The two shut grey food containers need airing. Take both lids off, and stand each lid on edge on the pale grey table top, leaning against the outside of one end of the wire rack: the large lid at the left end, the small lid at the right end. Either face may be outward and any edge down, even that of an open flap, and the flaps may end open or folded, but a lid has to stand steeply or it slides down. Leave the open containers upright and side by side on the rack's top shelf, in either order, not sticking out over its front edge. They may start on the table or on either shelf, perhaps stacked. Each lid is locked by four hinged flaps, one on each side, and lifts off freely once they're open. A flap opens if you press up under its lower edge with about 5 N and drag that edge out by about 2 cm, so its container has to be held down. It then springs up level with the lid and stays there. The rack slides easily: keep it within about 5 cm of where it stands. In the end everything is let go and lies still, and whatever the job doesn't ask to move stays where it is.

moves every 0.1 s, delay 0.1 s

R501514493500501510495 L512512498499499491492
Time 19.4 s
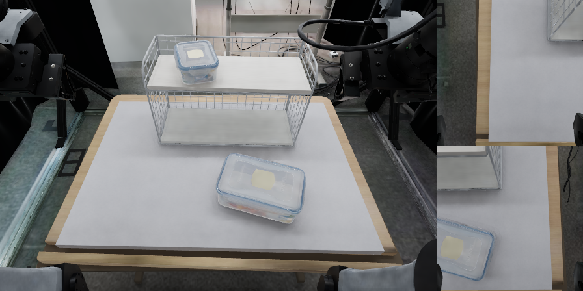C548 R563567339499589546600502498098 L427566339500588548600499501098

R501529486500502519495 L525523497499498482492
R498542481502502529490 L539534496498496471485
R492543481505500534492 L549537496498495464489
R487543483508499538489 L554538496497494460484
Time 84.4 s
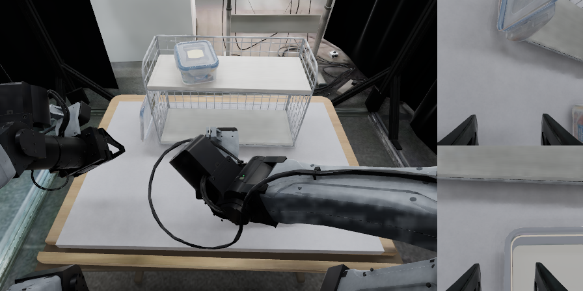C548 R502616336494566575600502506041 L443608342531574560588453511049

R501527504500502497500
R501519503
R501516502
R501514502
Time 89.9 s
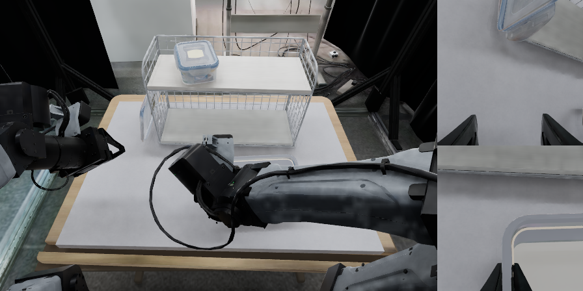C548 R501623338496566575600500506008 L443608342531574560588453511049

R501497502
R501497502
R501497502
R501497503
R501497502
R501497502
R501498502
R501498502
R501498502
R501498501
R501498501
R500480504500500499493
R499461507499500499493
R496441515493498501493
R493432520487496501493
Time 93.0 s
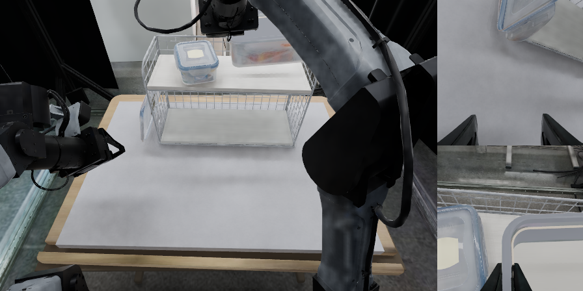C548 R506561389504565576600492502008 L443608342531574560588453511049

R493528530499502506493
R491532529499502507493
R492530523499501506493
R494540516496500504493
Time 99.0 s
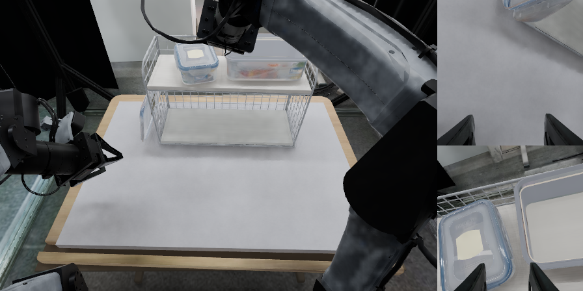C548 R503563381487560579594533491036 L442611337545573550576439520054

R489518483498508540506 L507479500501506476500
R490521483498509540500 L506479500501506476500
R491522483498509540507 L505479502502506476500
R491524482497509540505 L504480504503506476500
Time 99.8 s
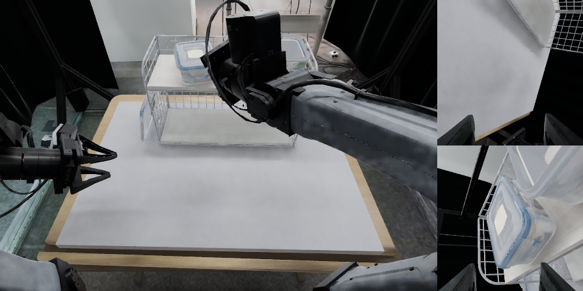C548 R498572369463529588535593485048 L444609334578550539541413528054

R487527499495506528500 L499485507509501497500
R488524517494505518500 L499487506507500498500
R492516520495504509500 L498488506505500498500
R495514514496502504500 L498489506505499498500
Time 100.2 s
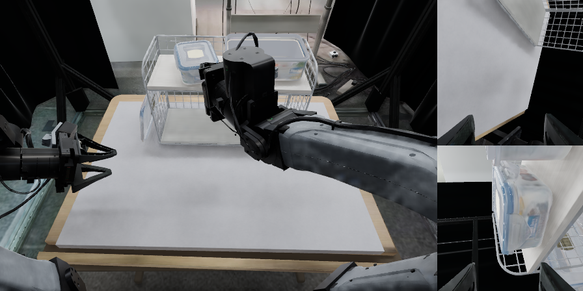C548 R494579370461522589510598480048 L445607335579547540541412524054

R498501509 L498489506505500498500
R499499508 L498490505504500498500
R498499507 L498490506504499499500
R498500507 L497491506504499499500
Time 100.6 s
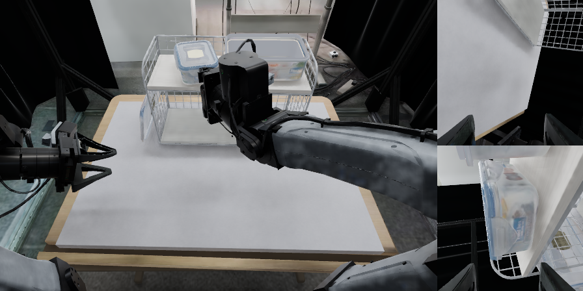C548 R494580370461522589508598479048 L445607335579547540540412524054

R498500507 L497491505504499498500
R499500507 L498491505504499498500
R499500507 L498491506504499499500
R499500507 L498491505504499499500
R499500507 L498491505504499498500
R499500507 L498491505504499498500
R498499507 L498491505504499498500
R499498505 L498491505504499498500
R499496503 L498491505503500498500
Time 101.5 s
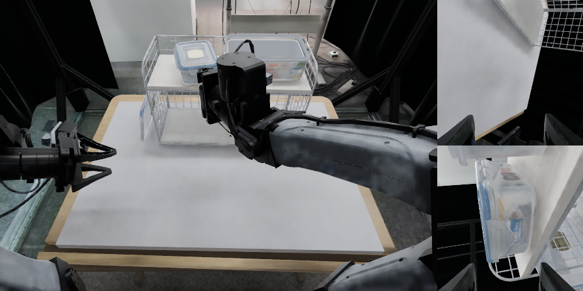C548 R493581371461523589508597479048 L445607335579546540540411524054

R499497502 L498492504503500499500
R499497502 L499494503
R500497502 L499496502
R500497502 L499497502
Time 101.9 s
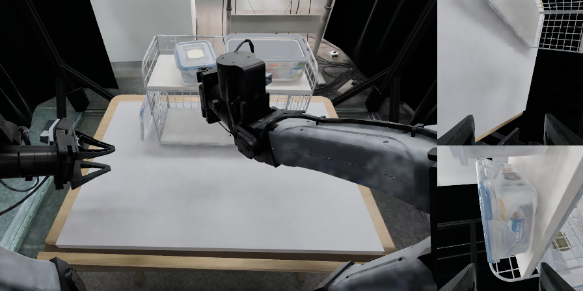C548 R493580371461522589508597479048 L444606336579545542540411522054

R500497502 L499497502
R500497502 L499497501
R500497502 L499497501
R499498502 L499497501
L500497501
L500497501
L500497501
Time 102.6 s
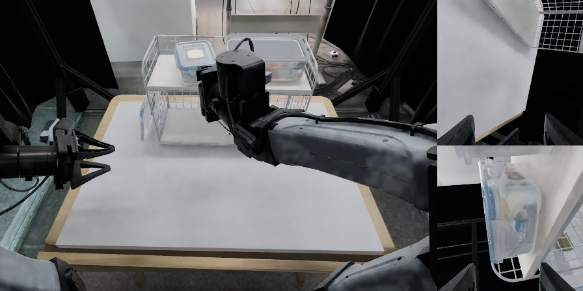C548 R493580371461522589508598480048 L444605336579545542539411521054

L500497501
R499499511 L500497501
R497498522501499499500 L499497501
R495503524 L499497501
R494508520 L499498501
R492511515499497499500
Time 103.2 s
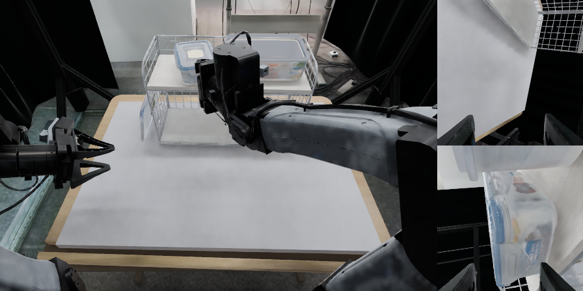C548 R492580378462521590507598480048 L444605336579545542539411521054

R493511514499497499500
R495507509
R497504504
R499501501500498500460
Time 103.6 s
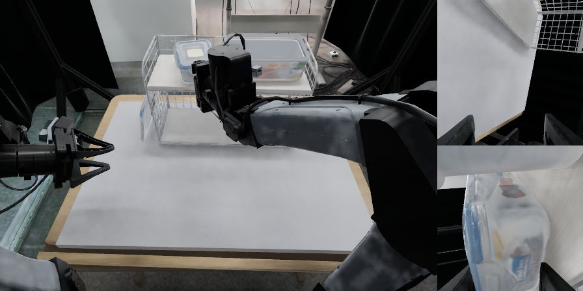C548 R490583382462522590508598479048 L444605336579544542539410521054

R499500501500498500460
R500508499498498498471
R501508499498498498471
R500508499498498498471
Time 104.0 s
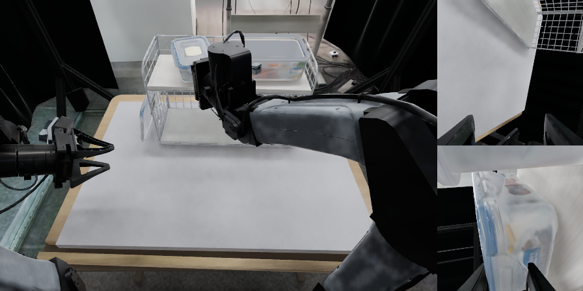C548 R489581383461520590507598481030 L444605336579544542539410521054

R501496498498498498490
R501484497498498498490
R502473496
R503462495
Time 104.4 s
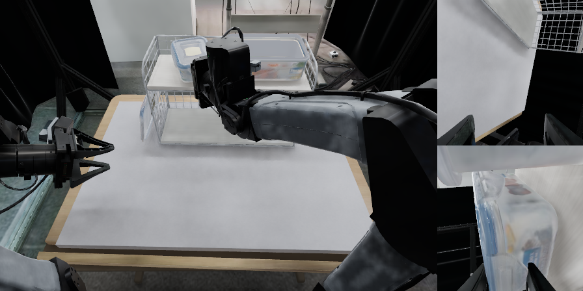C548 R489581383462524589509597478030 L444605336579544542539410521054

R503463495504498502490
R502466495506498503490
R503475495505498502490
R502480496504498502490
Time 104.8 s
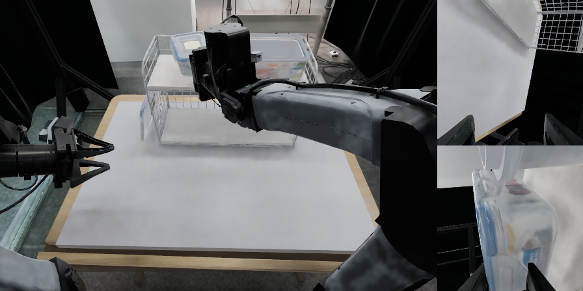C548 R489577383462525589510597476030 L444605336579544542539410521054

R502480496504498502490
R502480496504498502490
R502480496504498502490
R502480496504498502490
R502482496503498501490
R501487497
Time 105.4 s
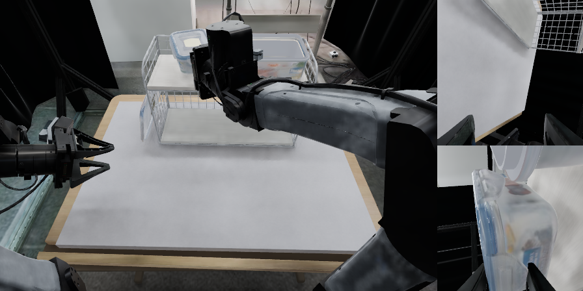C548 R489573382460523589509597479030 L444605336579544542539410521054

R501495498
R500501499
R501503500
R500502500
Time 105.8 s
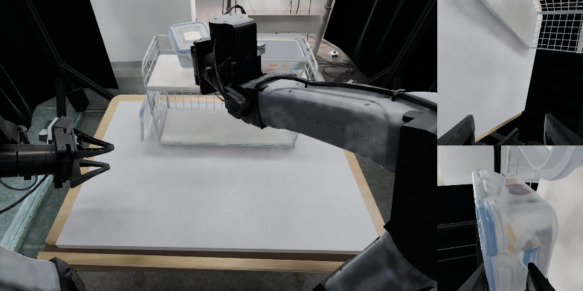C548 R490571382460522589508598480030 L444605336579544542539410521054

R500502500
R500502499
R500502500
R500502500
hold
R500502500
R500502500
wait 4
R503500483499493499490
R506499466499485498490
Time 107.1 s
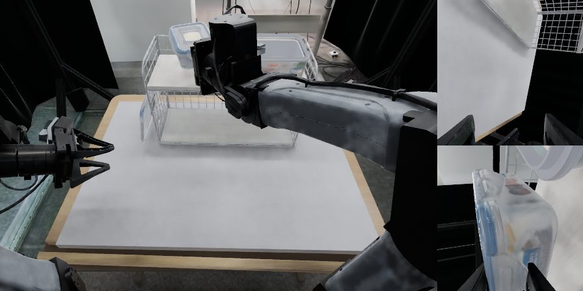C548 R490571381459523588510597479030 L444605336579544542539410521054

R509501445499477498490
R508510433499471497490
R502527429499468496490
R498539429499466495490
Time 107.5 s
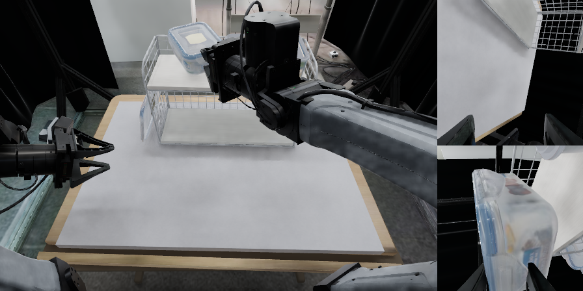C548 R496566366443520580513598484030 L444605336579544542539410521054

R493554433499465495490
R492561438500465496490
R487572448499468497490
R484578456498471498490
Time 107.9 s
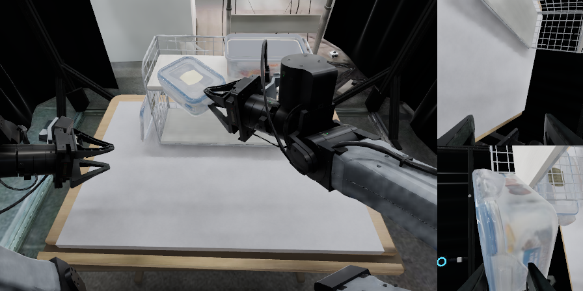C548 R497577348422519560519598493030 L444605336579544542539410521054

R480583464496475498490
R480590470492478497490
R477591470489481497490
R475588468488483498490
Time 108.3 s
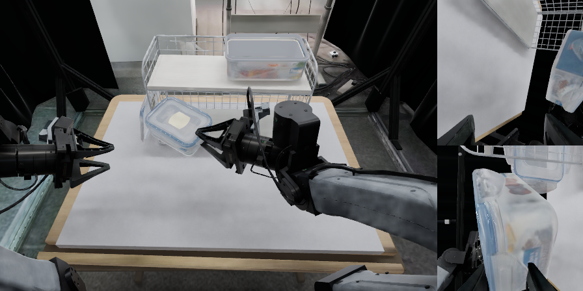C548 R491600341410517540519598502030 L444605336579544542539410521054

R479579468488487498490
R486573471487491497490
R494562477488494497490
R499555480489496497490
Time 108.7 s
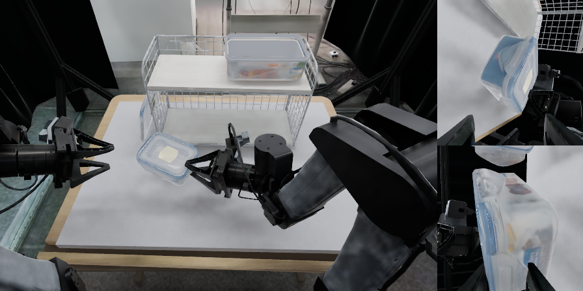C548 R485619337406517530518598501030 L444605336579544542539410521054

R501548481490497497490
R502544481491498497490
R502533481491498497490
R502525482491498497490
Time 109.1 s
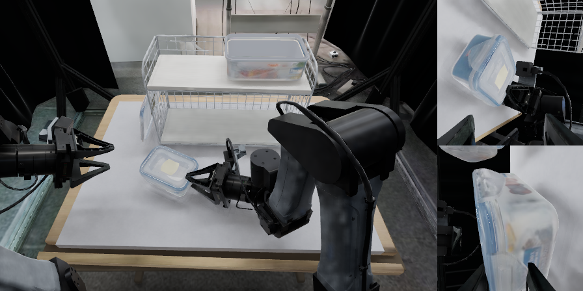C548 R485629337406518530519598499030 L444605336579544542539410521054

R501516483492498498519
R501515483493498498519
R501515483493498498517
R501516483492498498500
